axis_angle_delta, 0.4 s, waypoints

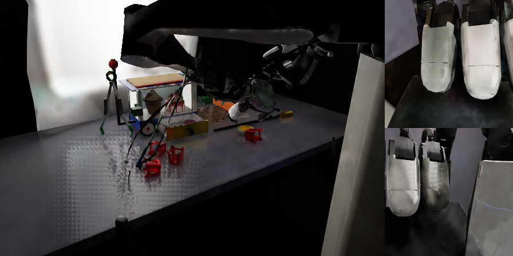R 369 -223 212, 97 26 -1, 1 -1 100, 27, tips 41 96 68, 43 43 73, 27 74 5, 41 73 -7, 56 69 -19. L 349 -124 55, 16 -8 -98, -42 -91 0, 69, tips 31 -120 76, 35 -27 81, 19 -74 13, 33 -75 -3, 47 -74 -14. Camera -288 583 412, 73 -56 -38, -61 -79 0

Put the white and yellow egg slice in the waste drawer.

right position: 0.0 0.0 0.0; rotation: -0.47 0.08 0.88 0.1; gripper: 2.3; thumb: 0.0 0.1 0.0; index: 0.0 0.0 0.0
left position: -0.5 -0.2 -4.0; rotation: 0.66 0.72 0.22 0.1; gripper: 7.4; thumb: 0.0 0.1 0.0; index: 0.0 -0.1 0.0
